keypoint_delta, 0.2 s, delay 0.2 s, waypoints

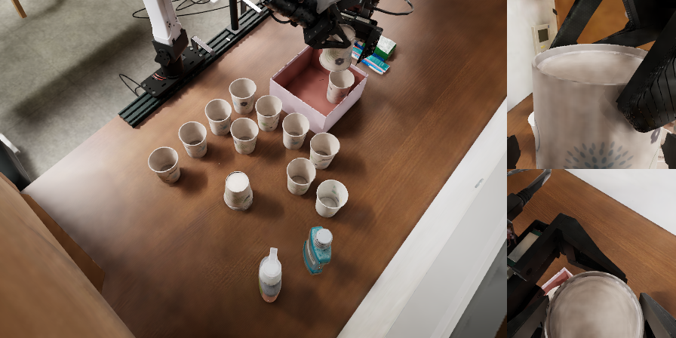R 188 569 614, 80 59 3, 4 0 -100, 54. L 193 620 617, -45 2 -89, -89 -2 45, 92. Camera 871, 0 89 46, 100 0 0

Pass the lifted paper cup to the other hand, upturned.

R500501499499499497500500508 L500500501512500493486500506
